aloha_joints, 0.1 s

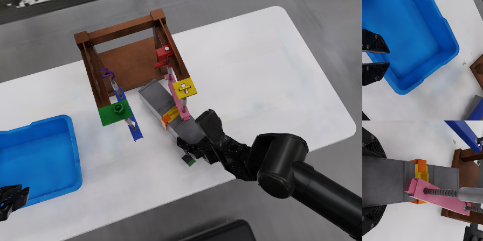R joints -6 -29 34 -109 -40 45 -21, 454 -86 50, 65 28 -70, 38 -92 -1, 72. L joints -50 89 -68 -115 72 41 -8, 406 370 167, 38 -26 -89, -57 -83 0, 15. Camera 227 17 817, 33 -11 -94, -32 -95 0
[-0.872, 1.553, -1.179, -2.013, 1.251, 0.724, -0.144, 0.14, -0.104, -0.505, 0.589, -1.901, -0.700, 0.786, -0.371, 0.69]

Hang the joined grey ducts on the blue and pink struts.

[-0.872, 1.553, -1.179, -2.013, 1.251, 0.724, -0.143, 0.14, -0.078, -0.662, 0.620, -1.971, -0.676, 0.738, -0.216, 0.29]
